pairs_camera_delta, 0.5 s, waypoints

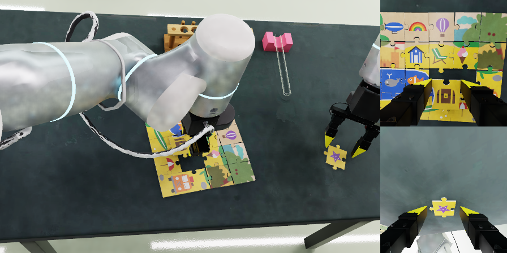R 393 53 990, -29 82 49, 93 36 -5, 64. L -2 37 929, -15 48 87, 26 86 -43, 50. Camera 850, 15 -48 -86

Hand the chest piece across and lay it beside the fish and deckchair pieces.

R: position x=+0 y=+0 z=+0 rotation rx=+0.1 ry=+0.0 rz=+0.1 grip=+1 | L: position x=+6 y=-5 z=+12 rotation rx=-0.1 ry=+0.1 rz=+0.0 grip=-6
